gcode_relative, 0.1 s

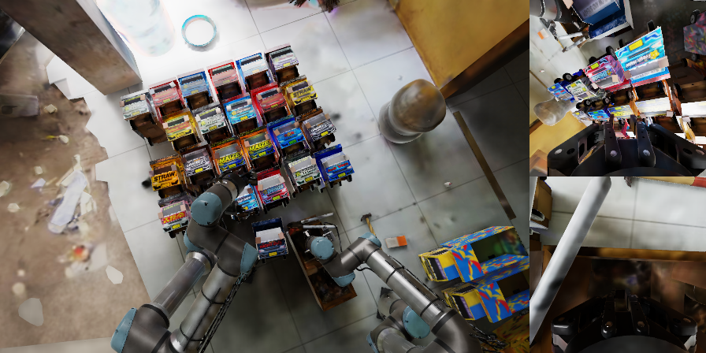R 189 81 91, 0 1 -100, -75 -66 -1, 22. L 378 412 458, 56 -16 -81, -12 96 -27, 37. Camera 199 297 1447, 18 5 -98, 25 -97 0

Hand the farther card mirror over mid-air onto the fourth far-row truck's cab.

T1 G91 G1 X0.0 Y0.0 Z0.0 A0.0 B0.0 C0.0 S0.1
T2 G91 G1 X0.0 Y0.0 Z0.0 A0.0 B0.0 C0.0 S35.9
